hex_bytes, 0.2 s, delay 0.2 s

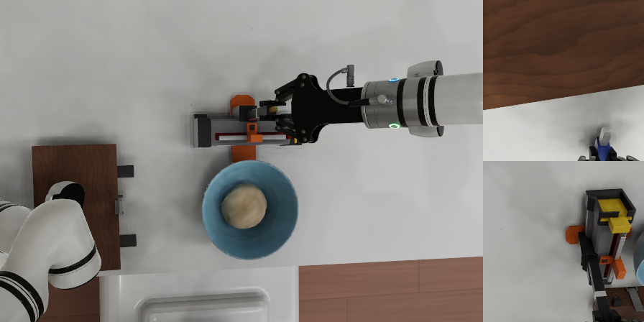R 198 701 62, -72 70 -1, 2 1 -100, 13. L -260 836 -60, -64 76 11, -18 0 -98, 12. Camera 854, 22 98 -1, 98 -22 0

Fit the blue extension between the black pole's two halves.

7C78047C8800800800FFF7987DE6F280186F7E8FFF
